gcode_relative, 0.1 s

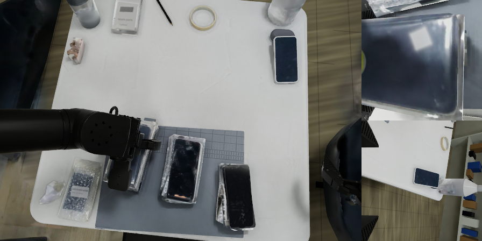R 377 -339 144, 78 22 -59, 28 -96 2, 108. L 376 205 31, 25 -3 -97, 11 99 0, 94. Camera 197 59 914, 27 3 -96, 9 -100 0

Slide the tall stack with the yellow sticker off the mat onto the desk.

T2 G91 G1 X13.8 Y1.3 Z-0.1 A0.0 B0.0 C0.6 S83.2
